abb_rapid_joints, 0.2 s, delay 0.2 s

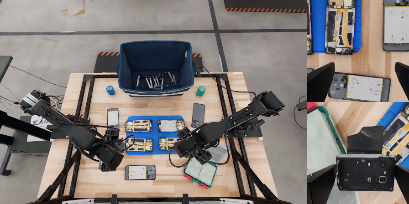R joints 25 96 70 -57 -1 -13, -135 -169 112, -8 10 -99, 80 60 0, 66. L joints -34 87 68 -56 -9 -33, -153 183 150, 0 -29 -96, -100 -1 0, 69. Camera -254 8 928, 42 1 -91, 0 -100 -1
T_ROB_R: MoveAbsJ [24.9,95.7,70.1,-57.3,-1.3,-12.9], vmax, fine, tool0;
T_ROB_R: g_MoveTo 66.1;
T_ROB_L: MoveAbsJ [-33.9,86.9,68.0,-56.5,-9.1,-33.3], vmax, fine, tool0;
T_ROB_L: g_MoveTo 68.9;

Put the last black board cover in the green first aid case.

T_ROB_R: MoveAbsJ [41.5,95.9,65.7,-52.6,-1.9,-16.6], vmax, fine, tool0;
T_ROB_R: g_MoveTo 60.0;
T_ROB_L: MoveAbsJ [-23.7,68.8,59.5,-69.9,-4.3,-23.2], vmax, fine, tool0;
T_ROB_L: g_MoveTo 68.7;
